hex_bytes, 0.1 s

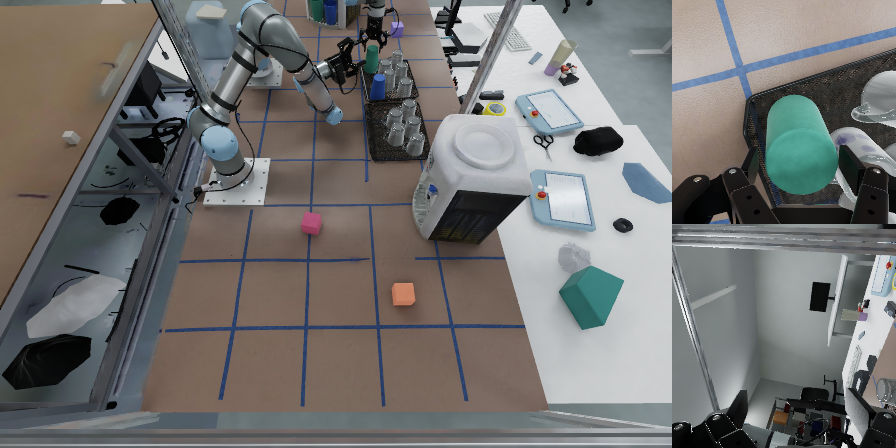R 107 734 1241, 90 -20 38, 24 97 -4, 87. L 174 897 1515, 0 100 0, 98 0 -22, 74. Camera 1004, -2 88 48, 100 2 0

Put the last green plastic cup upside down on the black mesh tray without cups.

8008008008008008000007FD7FF7D1800800800274
